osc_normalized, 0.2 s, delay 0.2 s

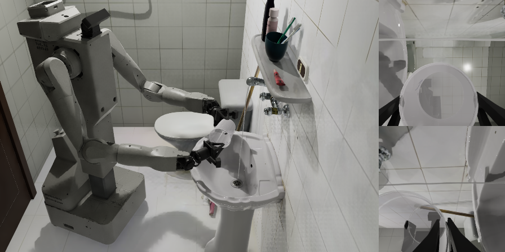R 798 -22 270, 58 81 4, -1 6 -100, 10. L 780 91 314, 65 -76 1, 0 2 100, 86. Camera 1199 -1404 1368, -32 76 -56, 92 38 0

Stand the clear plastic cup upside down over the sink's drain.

[0.000, 0.004, -0.017, -0.008, 0.005, -0.001, 0.87, 0.000, 0.000, 0.000, 0.000, 0.000, 0.000, -0.77]
